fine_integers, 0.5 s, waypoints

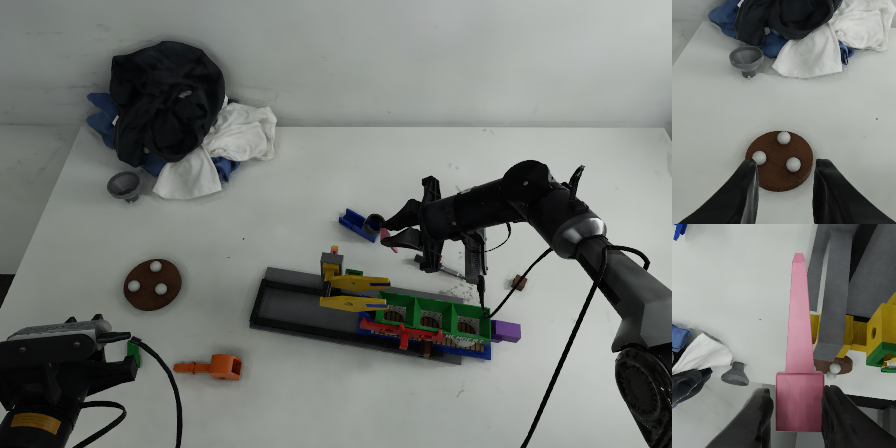R 417 -63 174, 19 71 -68, -98 9 -18, 19. L 235 317 255, 91 12 -40, 12 -99 -3, 23. Camera 18 25 774, 57 0 -82, 0 -100 0
41732,-6252,17439,-16640,16946,5292,1908,23462,31733,25519,-25530,-1255,-16658,2300

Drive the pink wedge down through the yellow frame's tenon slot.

43031,676,20421,-13140,15059,9422,768,23458,31740,25509,-25526,-1236,-16650,2376
